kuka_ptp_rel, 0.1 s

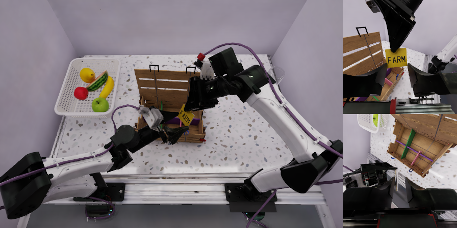R joints 33 85 91 -61 -22 24, 243 -54 269, 26 61 -75, 35 -78 -52, 32. L joints -54 67 23 53 5 -7, 206 -16 237, 51 -85 16, -86 -50 10, 63. Camera -118 14 850, 50 0 -87, 0 -100 0

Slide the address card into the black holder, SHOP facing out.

R: PTP_REL {A1 0.31, A2 -0.14, A3 -0.52, A4 0.23, A5 0.26, A6 -0.09}
R: GRIP(31.9)
L: PTP_REL {A1 -0.01, A2 0.00, A3 0.02, A4 0.03, A5 0.09, A6 0.10}
L: GRIP(50.9)
